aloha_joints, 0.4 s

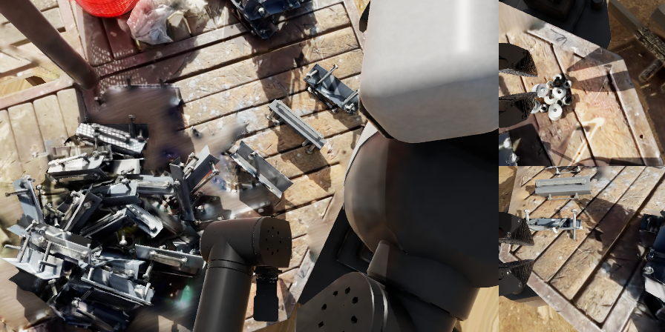R joints -28 -93 82 -105 -110 29 11, 157 -361 118, 4 50 -86, -18 -85 -50, 18. L joints -32 50 -83 -118 -107 -75 -34, 118 210 36, -10 6 -99, 91 41 -6, 20. Camera 171 210 1165, 7 -15 -99, -90 -45 0
[-0.561, 0.879, -1.449, -2.052, -1.867, -1.317, -0.593, 0.21, -0.494, -1.621, 1.437, -1.833, -1.916, 0.514, 0.199, 0.19]

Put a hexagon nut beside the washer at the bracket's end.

[-0.658, 0.928, -1.590, -2.094, -1.963, -1.300, -0.526, 0.21, -0.494, -1.621, 1.437, -1.833, -1.916, 0.514, 0.199, 0.19]
